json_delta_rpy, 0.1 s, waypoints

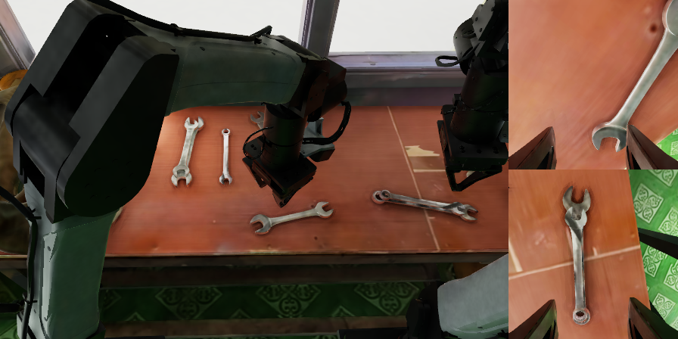R 232 -317 124, -7 -18 -98, -97 23 2, 48. L 253 -43 50, -2 3 -100, -81 -59 0, 48. Camera -84 11 554, 60 -4 -80, -4 -100 2

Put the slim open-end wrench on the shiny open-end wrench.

{"right": {"position": {"x": 0.9, "y": -0.7, "z": 3.2}, "rotation": {"roll": -0.3, "pitch": -0.6, "yaw": 0.1}, "grip": 0.49}, "left": {"position": {"x": -13.8, "y": -23.4, "z": -9.0}, "rotation": {"roll": -1.4, "pitch": -0.6, "yaw": -8.8}}}
